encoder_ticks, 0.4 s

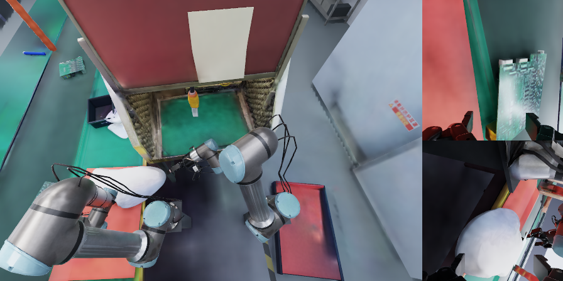R joints 122 -56 125 -183 -29 6, 242 282 83, -30 85 -44, -48 26 83, 88. L joints 162 -67 141 -208 -97 86, 68 845 74, 34 63 -70, 15 69 70, 70. Camera -94 49 1081, 47 -2 -88, -6 -100 -1
3441,1408,3475,-38,1717,2111,88,3894,1282,3647,-324,942,3029,70

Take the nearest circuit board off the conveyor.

3441,1408,3475,-38,1717,2111,88,3902,1349,3607,-350,932,3039,45
